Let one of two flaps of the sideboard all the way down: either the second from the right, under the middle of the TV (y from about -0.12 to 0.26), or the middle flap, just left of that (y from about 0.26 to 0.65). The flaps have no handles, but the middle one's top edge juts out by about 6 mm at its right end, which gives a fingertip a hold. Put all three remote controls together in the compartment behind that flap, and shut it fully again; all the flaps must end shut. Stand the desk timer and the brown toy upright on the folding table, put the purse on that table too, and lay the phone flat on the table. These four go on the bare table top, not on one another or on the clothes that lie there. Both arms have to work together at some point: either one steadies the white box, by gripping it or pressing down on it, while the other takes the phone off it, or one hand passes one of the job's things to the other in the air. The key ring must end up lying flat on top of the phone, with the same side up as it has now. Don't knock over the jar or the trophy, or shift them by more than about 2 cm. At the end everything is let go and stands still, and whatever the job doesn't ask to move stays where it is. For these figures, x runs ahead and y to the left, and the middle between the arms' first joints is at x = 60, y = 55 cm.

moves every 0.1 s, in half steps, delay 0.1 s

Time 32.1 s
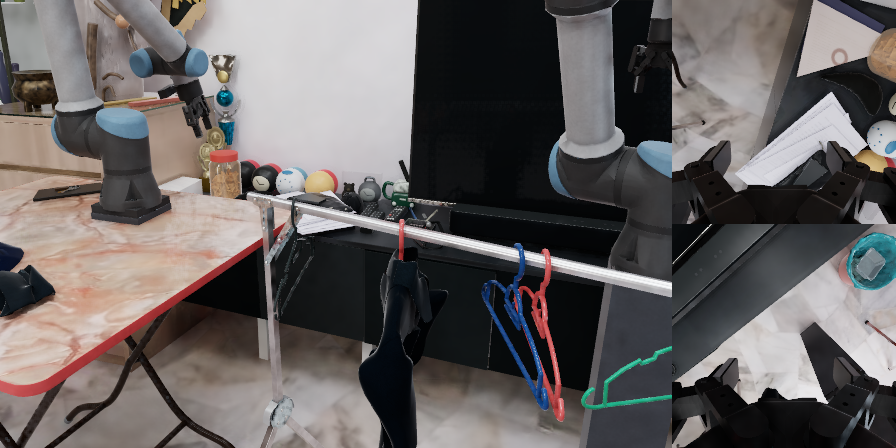C519 R683547596498600498547499412085 L407592721526596507514489598084

L621518553503512508500
L621520550505512506500
L619522552505512506500
L622522552506512508500
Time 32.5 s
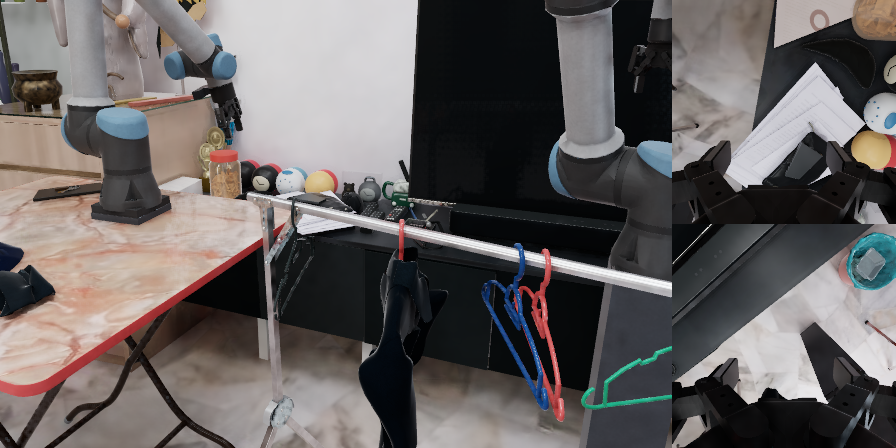C519 R683547596498600498547499412085 L429595730522597507523488597084

L622522552505512506500
L622522552503510508500
L621522550503512508500
L621522550504512509500
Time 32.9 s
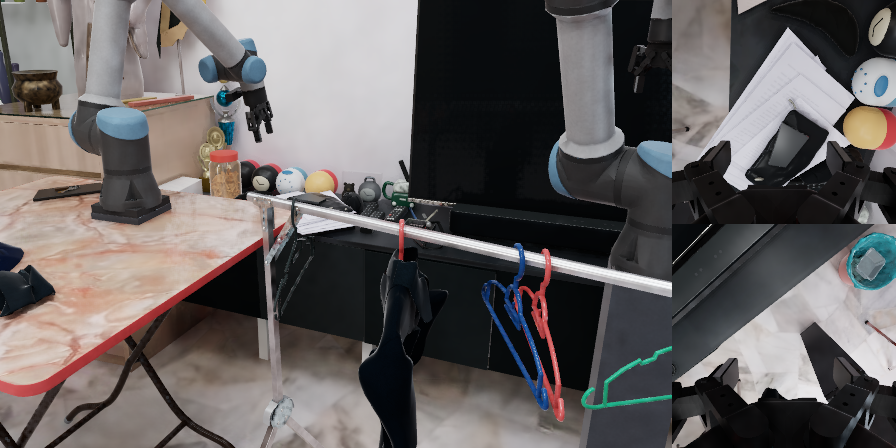C519 R683547596498600498547499412085 L451599739518598508530487594084

L620522549505512506500
L621522550503512508500
L621524550503512508500
L621524550504512509500
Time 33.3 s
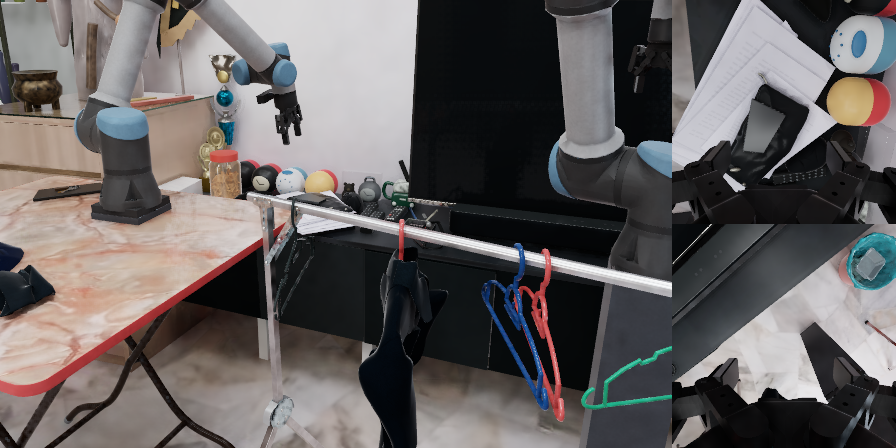C519 R683547596498600498547499412085 L473603749514599509538486592084

L620524549505512506500
L620524549503512508500
L618528550503510508500
L618532550503510508500
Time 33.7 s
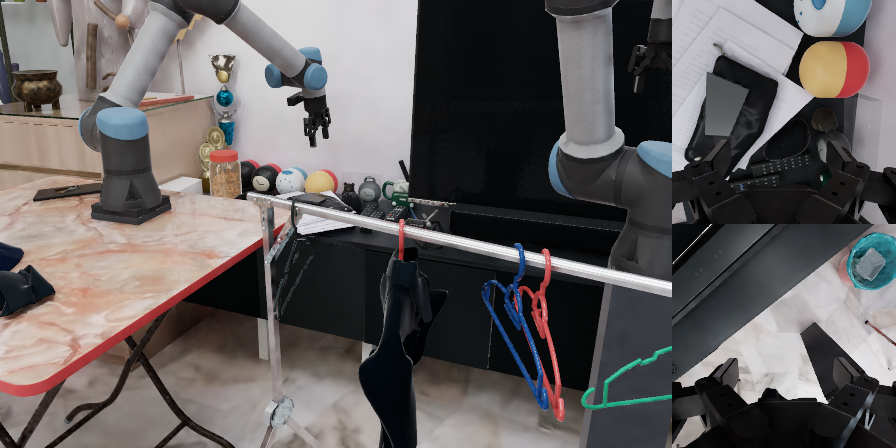C519 R683547596498600498547499412085 L494607758510599510545486588084

L615542550504508505500
L613550549504508505500
L607564548502504503500
L601570547
